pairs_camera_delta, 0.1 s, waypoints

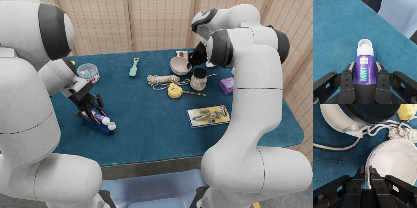R 188 -212 1221, -46 59 66, -88 -20 -42, 8. L -247 60 970, 55 73 40, -51 68 -53, 36. Camera 871, 0 -62 -79

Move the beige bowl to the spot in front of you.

R: position x=-1 y=-29 z=-37 rotation rx=+0.2 ry=-0.2 rz=-0.4 grip=-8 | L: position x=+0 y=+0 z=+0 rotation rx=+0.4 ry=+0.1 rz=+0.2 grip=-35
